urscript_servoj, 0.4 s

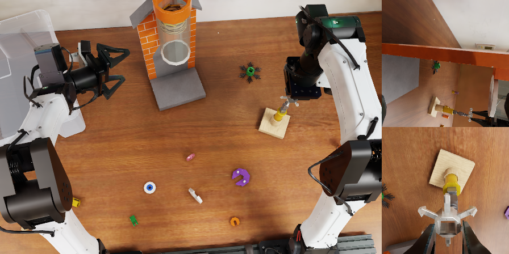R joints -1 111 110 -88 0 94, 369 -254 188, 2 0 -100, -100 8 -2, 22. L joints 7 111 77 -6 59 -52, 492 170 172, 49 -80 -33, 17 -29 94, 99. Camera 23 29 893, 37 -3 -93, -8 -100 0
servoj([-0.0180, 1.9411, 1.9255, -1.5280, 0.0043, 1.6349]) # right
rq_move(200) # right
servoj([0.1245, 1.9457, 1.3469, -0.1010, 1.0360, -0.9087]) # left
rq_move(1) # left

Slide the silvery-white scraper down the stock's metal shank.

servoj([-0.0178, 1.9468, 1.9071, -1.5280, 0.0039, 1.6288]) # right
rq_move(204) # right
